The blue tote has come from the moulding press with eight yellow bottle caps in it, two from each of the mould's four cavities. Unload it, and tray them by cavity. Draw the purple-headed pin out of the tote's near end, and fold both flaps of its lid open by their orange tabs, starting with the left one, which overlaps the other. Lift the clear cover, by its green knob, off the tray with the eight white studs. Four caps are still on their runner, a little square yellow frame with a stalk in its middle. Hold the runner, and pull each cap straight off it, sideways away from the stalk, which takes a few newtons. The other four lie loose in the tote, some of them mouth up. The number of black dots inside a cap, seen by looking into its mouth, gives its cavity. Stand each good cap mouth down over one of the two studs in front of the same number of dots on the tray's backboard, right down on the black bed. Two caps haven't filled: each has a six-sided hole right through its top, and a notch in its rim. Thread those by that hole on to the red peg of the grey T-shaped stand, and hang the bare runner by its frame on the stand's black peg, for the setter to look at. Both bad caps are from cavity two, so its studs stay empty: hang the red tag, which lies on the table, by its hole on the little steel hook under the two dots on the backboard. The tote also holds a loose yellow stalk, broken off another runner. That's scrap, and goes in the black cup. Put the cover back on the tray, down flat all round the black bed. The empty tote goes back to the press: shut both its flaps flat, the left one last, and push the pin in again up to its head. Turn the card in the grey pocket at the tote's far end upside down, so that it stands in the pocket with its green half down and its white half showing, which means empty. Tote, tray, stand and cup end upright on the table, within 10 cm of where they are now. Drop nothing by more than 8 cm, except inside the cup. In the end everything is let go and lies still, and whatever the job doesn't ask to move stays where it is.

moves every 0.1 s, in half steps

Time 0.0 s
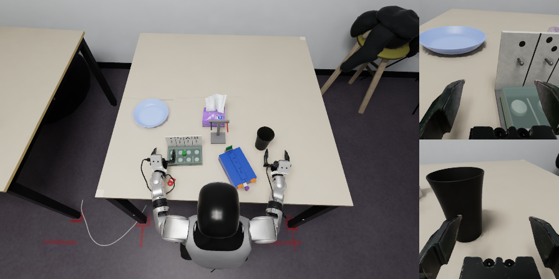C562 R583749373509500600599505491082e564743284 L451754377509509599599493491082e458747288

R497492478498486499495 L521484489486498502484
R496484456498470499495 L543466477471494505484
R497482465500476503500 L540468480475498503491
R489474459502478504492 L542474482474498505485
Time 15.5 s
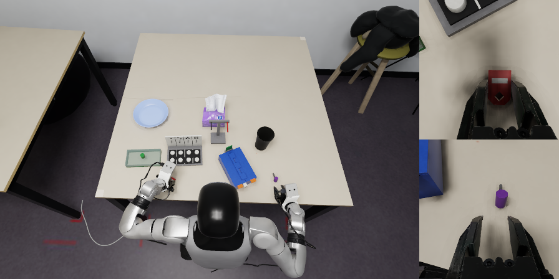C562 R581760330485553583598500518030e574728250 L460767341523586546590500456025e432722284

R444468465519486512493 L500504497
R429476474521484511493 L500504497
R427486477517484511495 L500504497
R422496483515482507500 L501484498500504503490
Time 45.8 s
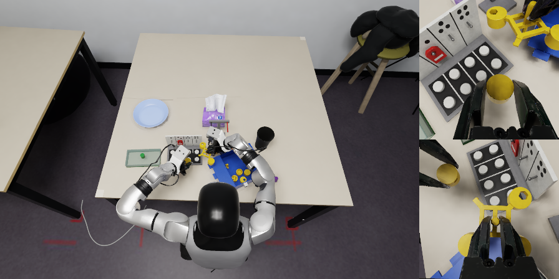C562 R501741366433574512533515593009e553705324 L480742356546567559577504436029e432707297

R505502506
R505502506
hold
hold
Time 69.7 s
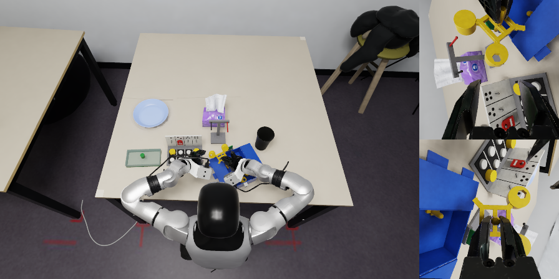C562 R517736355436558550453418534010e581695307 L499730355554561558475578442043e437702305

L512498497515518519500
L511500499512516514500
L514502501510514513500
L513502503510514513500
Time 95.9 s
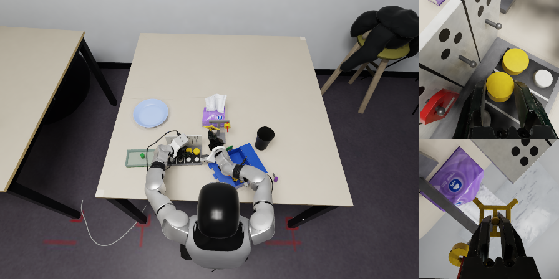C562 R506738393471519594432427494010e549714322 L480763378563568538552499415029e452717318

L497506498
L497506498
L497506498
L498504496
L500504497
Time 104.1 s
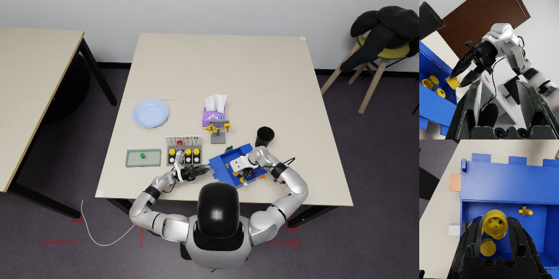C562 R533747342452587490459488591028e579701309 L504725340595473516487419443039e438727296

R466454499497508553490 L501500496e511526489
R464452500498510552490
R466452502498510552490 L498504499
R466452499497510553490 L501504498
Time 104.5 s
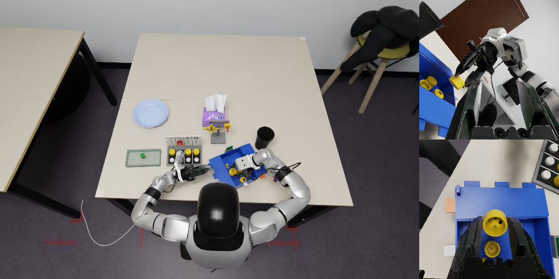C562 R527743341431571492468480593028e582704306 L504725340595473516486419444039e440730295

R464450500497510553490 L501504498
R466450502499510554490 Le513524493
R468450503498510552490 Le514526491
R466450502498510552490
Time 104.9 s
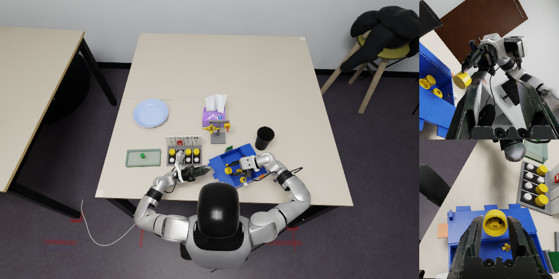C562 R522738341414550496480474595028e583708304 L504726340595472516486418444039e441732294

R466448502500510553490
R467450500499510554490
R467448500499510554490
R479456501499506537490 Le514518495
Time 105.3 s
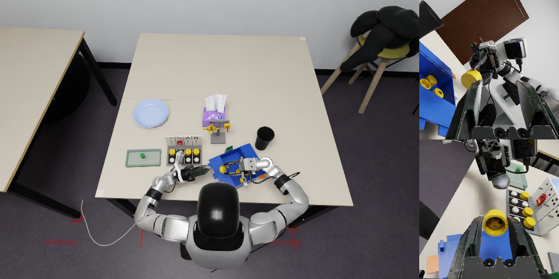C562 R517732341403526501493471595028e582713302 L504725340595472516486418444039e441733294

R485460503500506533490 Le514520495
R484462501497506533490
R484464501498506536490
R490470503498506526490
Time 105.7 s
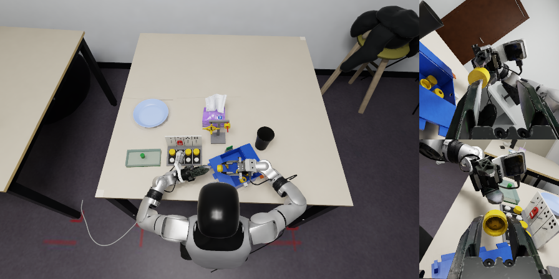C562 R514729341401511503499471596028e582716302 L504725340595473516486418444039e443735294

R492470504500504523490
R492472504497506523490
R490470503497506528490 Le512516497
R490470503497506528490 Le514516495
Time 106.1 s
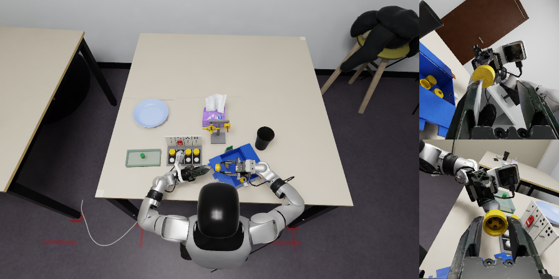C562 R512727341400501505505471596028e581719301 L505725340595472516486418444039e444736294

R492472501499504524490
R498478503498504516490
R502482504497502510490
R505486504497502508490
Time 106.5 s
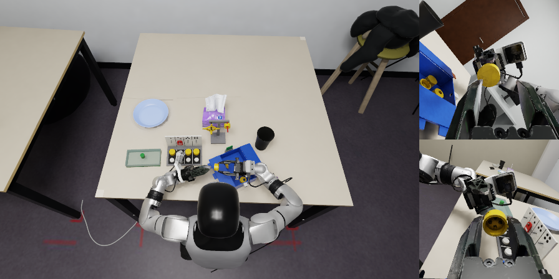C562 R511725341400495506507471596028e580720301 L504726340595472517486418444039e444736293

R505486504498502506490
R505486504498502506490
R503490502
R500494500
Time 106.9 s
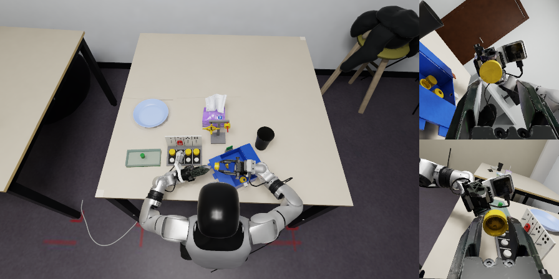C562 R511724341401493507509472596028e580720301 L504725340595472516486418444039e445737293

hold
hold
hold
hold
L511502506501500498500
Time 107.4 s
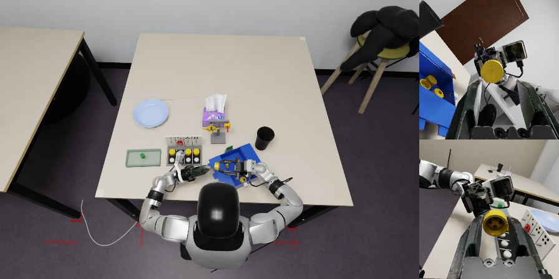C562 R511724341401492507509472596028e580720301 L505726340595472517486418444039e445737294

L520504510
L524504511501500496500
L522504507
L519502505
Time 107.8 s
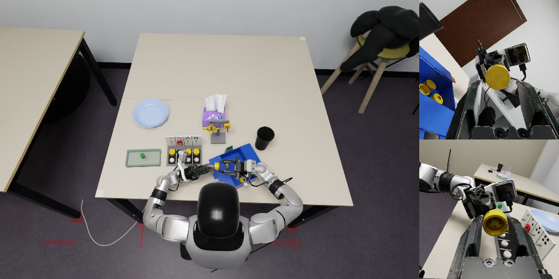C562 R511724341401492507509472596028e580720301 L508726342594470517484419444039e448739295

L518498503
L519496502
L519494502
L516494499e518510506
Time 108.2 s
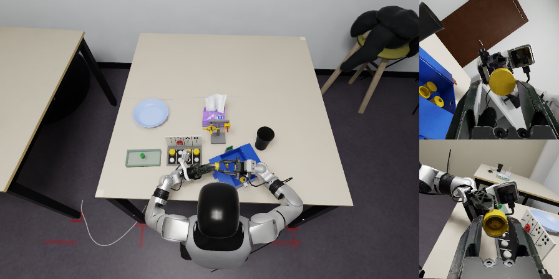C562 R511724341401492507509472596028e580720301 L511726343594471518485418444039e449739296

L511492499501504498461e515508504
L505494496503502500461
L501500498502502504471
L501500498502500501472
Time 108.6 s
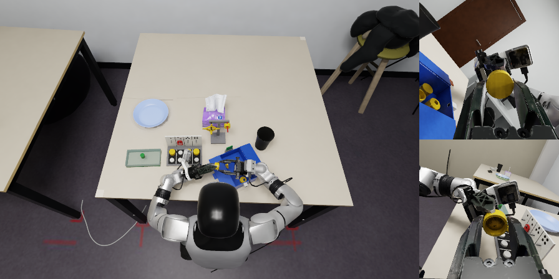C562 R511724341401492507509472596028e580720301 L511725342594470516483419444029e451740296

L501500498502500501472
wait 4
R500500500500500500516
R500500500500500500517
R500500500500500500514
hold
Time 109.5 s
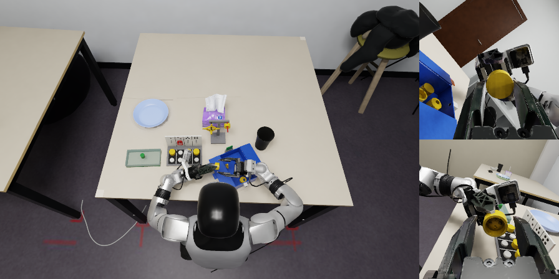C562 R511724341401492507509472596044e580720301 L512725342594470516484419444029e451740296

hold
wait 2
R530506500496502495500 L480510503502500507490
R558514499494506488500 L464520505503500515490
R556510503494506491500 L465522506503500515490
